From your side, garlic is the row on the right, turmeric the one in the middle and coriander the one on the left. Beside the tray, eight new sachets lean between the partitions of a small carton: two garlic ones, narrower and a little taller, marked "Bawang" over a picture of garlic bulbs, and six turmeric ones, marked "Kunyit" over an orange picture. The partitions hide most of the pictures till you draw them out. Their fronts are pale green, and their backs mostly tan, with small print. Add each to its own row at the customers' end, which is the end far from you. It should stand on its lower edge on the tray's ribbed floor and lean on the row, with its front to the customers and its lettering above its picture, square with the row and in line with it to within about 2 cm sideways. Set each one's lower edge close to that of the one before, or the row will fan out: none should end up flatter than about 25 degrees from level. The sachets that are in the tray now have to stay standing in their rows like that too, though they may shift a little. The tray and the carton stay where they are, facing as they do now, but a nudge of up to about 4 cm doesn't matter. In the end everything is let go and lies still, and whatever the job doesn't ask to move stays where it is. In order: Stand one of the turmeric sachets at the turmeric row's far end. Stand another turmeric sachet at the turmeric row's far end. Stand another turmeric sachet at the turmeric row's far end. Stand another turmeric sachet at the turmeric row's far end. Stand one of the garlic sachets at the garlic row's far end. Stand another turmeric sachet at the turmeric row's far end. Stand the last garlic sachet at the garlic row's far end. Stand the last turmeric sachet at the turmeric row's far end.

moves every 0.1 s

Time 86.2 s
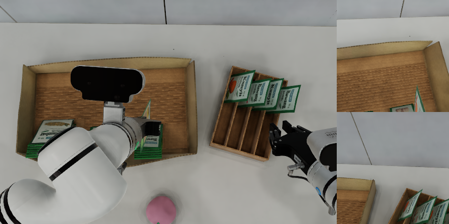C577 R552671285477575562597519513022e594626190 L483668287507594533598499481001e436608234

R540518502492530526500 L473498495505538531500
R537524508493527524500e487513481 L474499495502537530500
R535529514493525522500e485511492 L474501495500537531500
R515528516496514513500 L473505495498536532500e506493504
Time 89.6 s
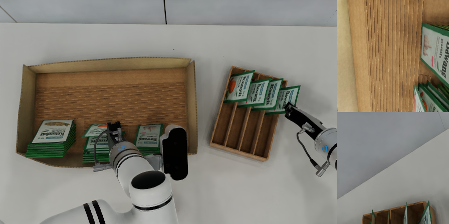C577 R563694301475573564583550475002e585631195 L463694285465584542502546411007e445610234

R514468499 L507461487504490491500
R516464497 L509454485507480483500
R518456497501499498500 L510459490508471475508
R520451496501497497500 L513467494508465469508
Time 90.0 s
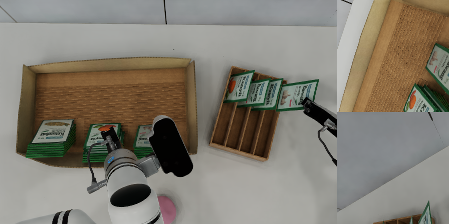C577 R569678300475572564583550476002e591627195 L470677280478589541545546424011e438608235

R499454493504487487500 L515474499505463468510
R476460490507476477500e509489510 L517478501503462468506
R458477490508470474500e498495514 L520482504500461469507e502515491
R456493492509470473500 L522485505497462469505e507516491
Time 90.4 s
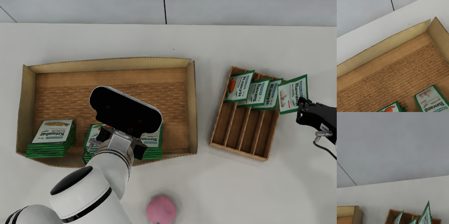C577 R558666296477575562597521511002e594623199 L478667281500593536593513467020e435612232

R453500492508470474500 L525488506494461469507
R454499494508470475500 L525489508492461470505
R454499495509469474500 L528490509489461470500
R452498495509468475500 L530490511487462471500
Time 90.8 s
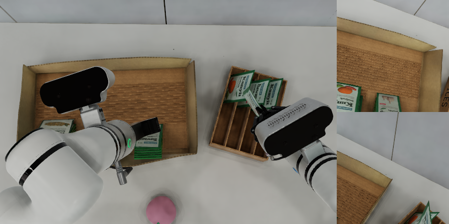C577 R538668293478578559582482554002e590621208 L487663285521593529592470527026e440614230

R448498494508470477500 L533489514484462472500
R446498494507472478500e468495530 L536488515483463473500
R454498495505480485500e467500522 L536487515486473480500
R461499495503489493500 L534489514490483486500
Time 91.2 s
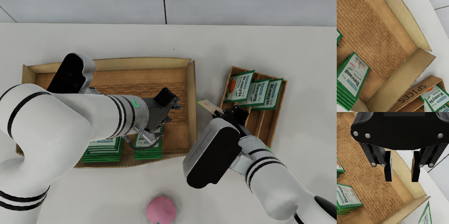C577 R519668291479579558552459575002e581619219 L500659291539589522555458573026e446612232

R481500497501496497500 L521491509496492493500e505488507
R493499499 L508496502e499494504
L500498501
hold
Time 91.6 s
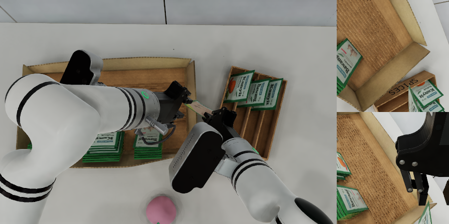C577 R516668290479579557550458576002e578619220 L504657292542588522550458576026e448610234

hold
L504512503
L507525506
L510529504499500500494
L511524504499500500494
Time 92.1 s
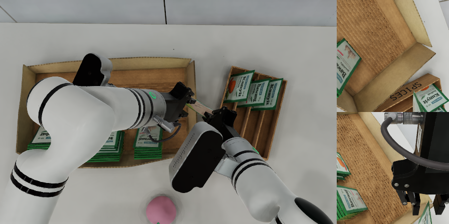C577 R516668290479579558550458576002e578619220 L507666294542588522550458576023e449611233

L508513503500500500488
L505504501500501500488
L502501500500501500490e494497502
L502499500500500499492e494498502
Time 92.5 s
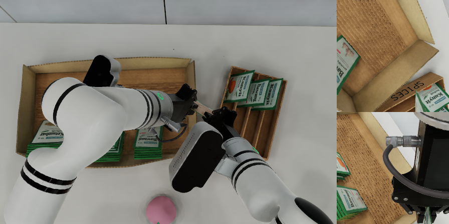C577 R516668290479579558550458576002e578619220 L509669294542588521550458576007e450610233

L499499502500499499494
L499500501500500500495
hold
hold
R501500501500500500515
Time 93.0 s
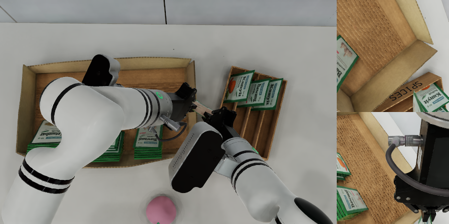C577 R516668290479579558550458576004e578619220 L509668294542588521550458576001e449610233

R501500500500500500515 L499500500500500500504
R501499500500500500511
R500498499
R503487491
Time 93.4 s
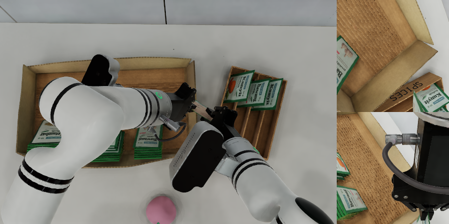C577 R516666289479579558550458576016e579619220 L508668294542588521550458576001e448610233

R506476483 Le493497502
R527486487497510508506 L491500495506511507500e487500501
R546501495494520516506 L483499491512522513500
R554516501490529522500 L482501490515531518500
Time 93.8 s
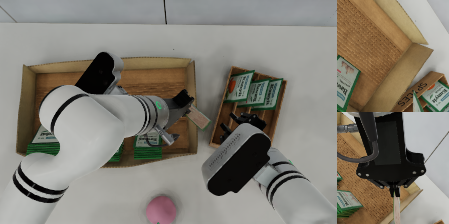C577 R528662286477578558570472565021e585621213 L504668292536590523571457556001e445610233

R546520503489532526500 L483502492517537522500
R540522503488533526500e500523462 L485501494516539524500
R535521503487532527500e492521469 L486502494514539524500
R532521503486532528500 L489501496512540525500
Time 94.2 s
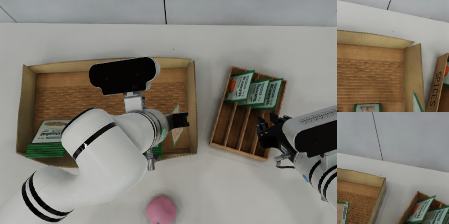C577 R546670288475578558596513524022e586629199 L498670289519594528598481495001e443608235

R534521504487532528500 L489502496511541526500
R532527509488531526500 L490503496508541526500
R532534514487530525500 L490504496506540526500
R514533517492518516500 L491505497503540526500
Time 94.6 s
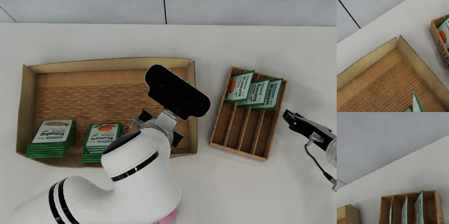C577 R561681293472578557586546478022e584631196 L493672287502594533576520438001e446603237

R498528519497507507500 L491507496502541527500
R491514512500501503500 L492509497500540528500
R496502504 L494512497497540528500
R498499501 L499518499497530520500
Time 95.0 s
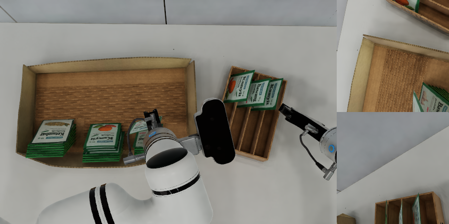C577 R560687297471577557583549474022e582631198 L489677287485592537517539410001e452599238

L501523500498519513500
L501515500499509507500
L503504499
L503500500
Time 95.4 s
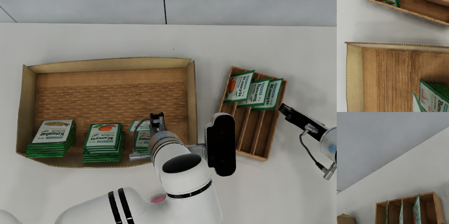C577 R560687297471577557583550475022e581631198 L489681287481590538503539408001e456600237

hold
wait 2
R496507506 L501509500
R493514512 L500517500
R490519515 L500523499
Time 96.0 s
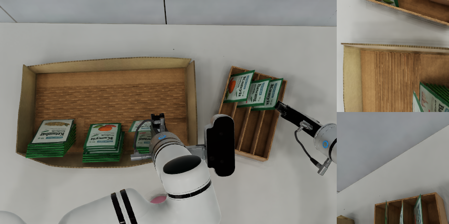C577 R558691300471577557583550474022e580631201 L489686287481590539503540408001e457602236

R489521517 L501525500
R490518515500500500494 L501521501
R490512513500500501494 L501516501
R494506508500500500489 L501509501500500499514
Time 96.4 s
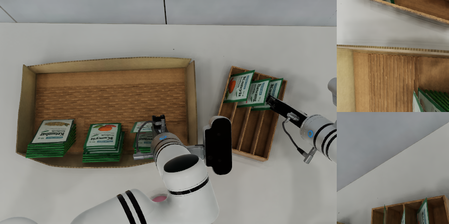C577 R555698305471577557583550474015e577630206 L489693288481590538503540408003e459605234

R497501504500500500491 L501505500499500499507
R499500502500499500493e506497502 L500502500e501495502
R500500501500499500495e506497501 Le501494503
R504498502501501500495
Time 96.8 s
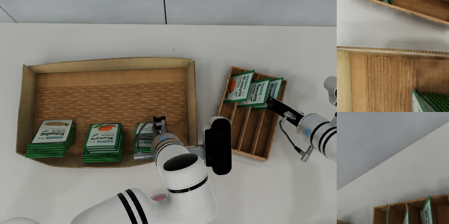C577 R554699305470577556583550475002e578629207 L489694288482591537503539408007e459604234

R503498502
R501499501
hold
R501499500500500499504
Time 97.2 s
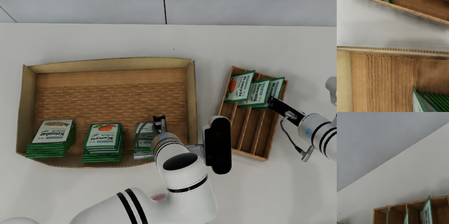C577 R555699306471577557582550474002e578629206 L489694288482591538503539408007e459603235

R504489499 L501489495
R506481498 L503477491
R513471499 L503471490502486490500
R516465498 L503469490504472480500
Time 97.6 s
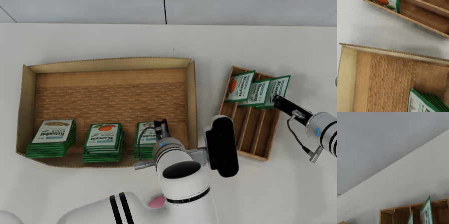C577 R557690304470577556582550474002e581628205 L492685284487592537521539410007e454601237

R519456498 L499473494503465477509
R519452497501498499500 L499478497501462475509
R504453493506486489500 L501481499499462475510
R488456489511476479500 L501483500498462475505
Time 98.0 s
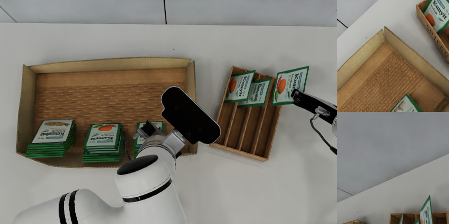C577 R558671302471577556590543489002e588625206 L494675282502594534576520439017e443603237

R471474487512471476500 L502484502496461475507
R467490489513471475500 L502485503493461475505
R462498489512470475500 L504485504491461476507
R461498491512470476500 L506486504490462476500e498514492
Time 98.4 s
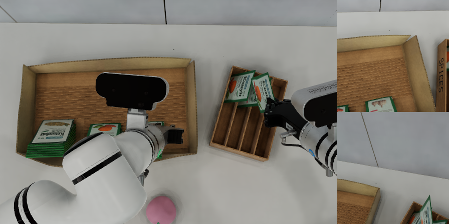C577 R544668297474578557594506535002e588623207 L496667284519594530598483492025e438607235

R460497492512470476500e488499512 L507487505488462477500e503513493
R459497492512470476500e485499515 L508488505486462477500
R454498490510471477500 L510487508484463478500
R452498489510472477500 L511487510482463478500
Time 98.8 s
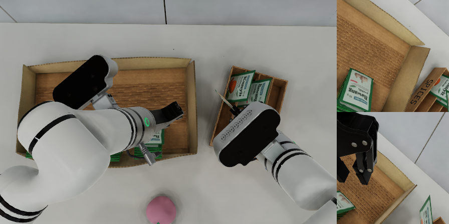C577 R527669293478579557566469569002e583622213 L499662288534591524575458552026e440610234

R458496492508480484500 L513484513485470482500
R465496493505488491500 L515484515487477485500
R482497497502495496500 L510490509493488492500
R494499499 L503495504499497498500
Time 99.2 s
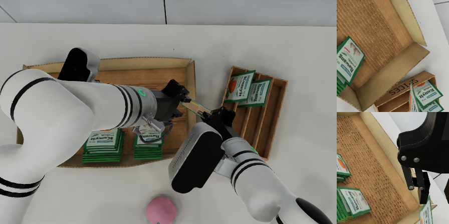C577 R515668290478579558550458576002e577621219 L503657292543588521550458576026e443607235

R501500501
R501500501
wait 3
L504513503
L508525506
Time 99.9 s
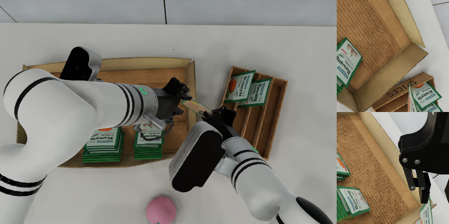C577 R516668290478579558550458576002e577621219 L504659294543588522550457576026e443607235

L512529503499500500494
L512525503499500500494
L509514502500501500488
L504505500500501500488
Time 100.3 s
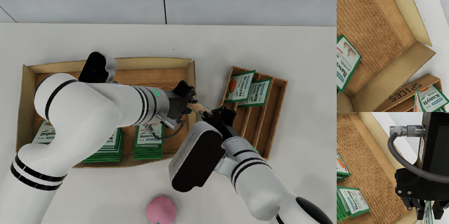C577 R515668291478579558550458576002e577621219 L508667295542588521550458576016e446609234

L502502499500500500490
L501501499499500500492
L501501499500500500494
L501500499500500500495
